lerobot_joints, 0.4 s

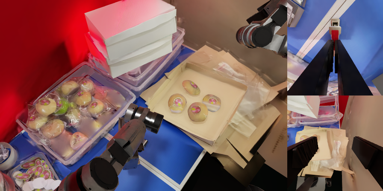R joints -136 -92 -46 -113 95 -128 104, 372 -446 351, 54 -1 -84, -1 -100 1, 72. L joints -56 69 49 -85 -118 54 59, 466 166 50, 7 7 -99, -76 65 -1, 3. Camera 190 397 902, 38 -46 -80, -77 -64 0
{"right_j1.pos": -135.6, "right_j2.pos": -91.8, "right_j3.pos": -45.8, "right_j4.pos": -112.6, "right_j5.pos": 94.9, "right_j6.pos": -127.7, "right_j7.pos": 103.7, "right_grip.pos": 100, "left_j1.pos": -55.9, "left_j2.pos": 68.9, "left_j3.pos": 49.5, "left_j4.pos": -85.4, "left_j5.pos": -117.9, "left_j6.pos": 54.3, "left_j7.pos": 59.0, "left_grip.pos": 4}

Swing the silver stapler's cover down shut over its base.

{"right_j1.pos": -135.6, "right_j2.pos": -91.8, "right_j3.pos": -45.8, "right_j4.pos": -112.6, "right_j5.pos": 94.9, "right_j6.pos": -127.7, "right_j7.pos": 103.7, "right_grip.pos": 100, "left_j1.pos": -56.6, "left_j2.pos": 69.1, "left_j3.pos": 49.3, "left_j4.pos": -85.5, "left_j5.pos": -118.1, "left_j6.pos": 55.2, "left_j7.pos": 58.8, "left_grip.pos": 3}
